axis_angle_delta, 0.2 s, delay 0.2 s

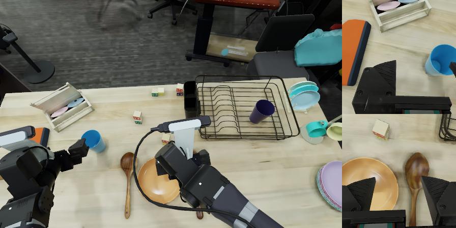R 317 -43 134, 53 4 -85, 13 -99 3, 81. L 371 347 177, 78 17 -61, 21 -98 0, 93. Camera 147 -1 777, 47 -3 -88, -6 -100 0

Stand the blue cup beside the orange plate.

right position: -0.8 -11.3 4.4; rotation: 0.19 -0.98 0.02 16.7; gripper: 8.0
left position: 0.2 -6.1 -2.1; rotation: -0.13 0.78 -0.61 10.7
